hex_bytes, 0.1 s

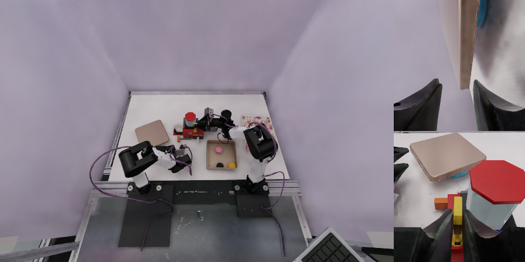R -1 786 509, -99 4 9, 9 -1 100, 8. L -230 877 389, -48 24 84, 10 97 -22, 40. Camera 945, 1 86 51, 100 -1 0

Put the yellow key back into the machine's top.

80180280070D7FD807FFF8008008008008008008DB
